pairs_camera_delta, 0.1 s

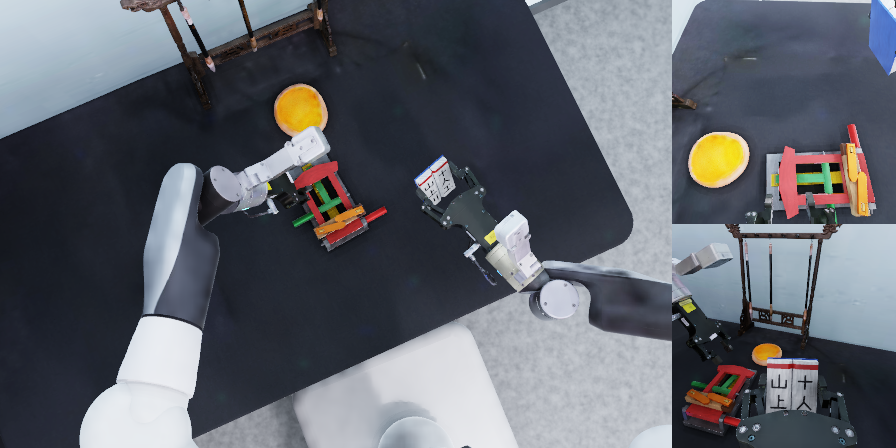R 166 -65 1123, -66 -73 19, 75 -66 8, 59. L -67 -79 1204, 46 -17 87, 49 87 -9, 40. Camera 1274, 0 -12 -99

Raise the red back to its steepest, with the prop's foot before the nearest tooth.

R: position x=+0 y=+0 z=+0 grip=-40 | L: position x=+3 y=-2 z=+7 rotation rx=+0.1 ry=-0.1 rz=-0.1 grip=+1
